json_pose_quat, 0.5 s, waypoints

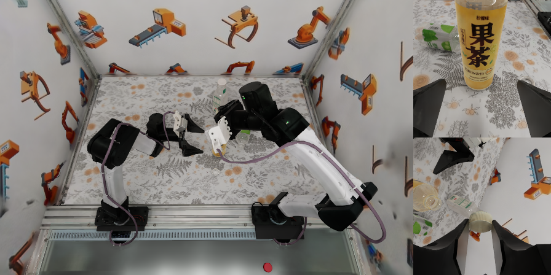R 260 -73 339, 42 69 -59, 49 38 78, 29. L 290 -5 101, -5 -100 -1, -100 5 6, 95. Camera -168 -19 944, 49 -1 -87, -1 -100 1
{"right": {"position": [0.260, -0.073, 0.339], "rotation": [0.072, 0.337, 0.827, 0.444], "gripper": 0.029}, "left": {"position": [0.290, -0.005, 0.101], "rotation": [0.523, 0.504, -0.502, 0.469], "gripper": 0.095}}

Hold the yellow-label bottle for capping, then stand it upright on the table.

{"right": {"position": [0.261, -0.074, 0.338], "rotation": [0.073, 0.340, 0.825, 0.445], "gripper": 0.025}, "left": {"position": [0.291, -0.006, 0.105], "rotation": [0.518, 0.493, -0.505, 0.482], "gripper": 0.096}}
